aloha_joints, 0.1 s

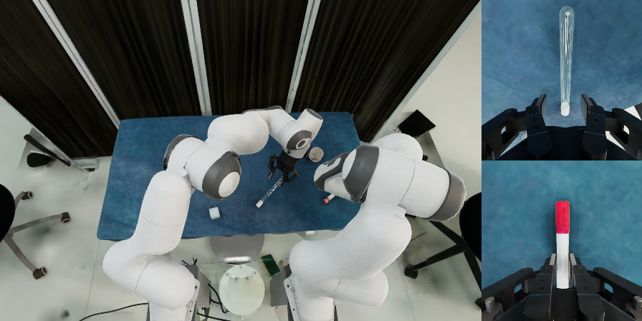R joints -23 12 -1 -157 0 169 -16, 357 -409 30, 0 0 -100, -79 -61 0, 14. L joints -25 45 -24 -90 14 100 -56, 397 -149 77, -37 33 -87, -67 -74 1, 43. Camera -89 13 1160, 47 -1 -88, -1 -100 1
[-0.438, 0.777, -0.420, -1.565, 0.248, 1.753, -0.982, 0.51, -0.395, 0.213, -0.024, -2.736, 0.005, 2.951, -0.288, 0.17]

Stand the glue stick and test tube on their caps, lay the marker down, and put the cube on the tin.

[-0.446, 0.784, -0.417, -1.559, 0.253, 1.747, -0.987, 0.51, -0.404, 0.211, -0.022, -2.738, 0.005, 2.944, -0.292, 0.00]
